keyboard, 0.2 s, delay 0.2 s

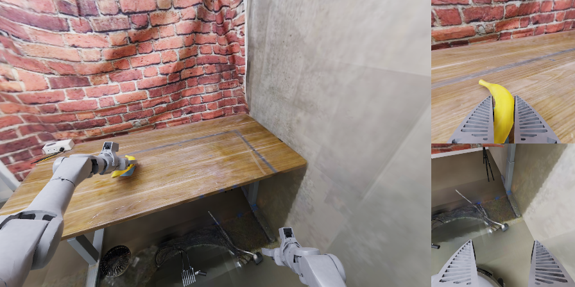R 258 855 388, 2 86 50, 100 -2 0, 119. L -473 594 728, 2 61 79, 100 0 -3, 43. Base. Camera 643, -1 56 83, 100 3 0

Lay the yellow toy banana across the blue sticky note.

L> f2 s1 x5
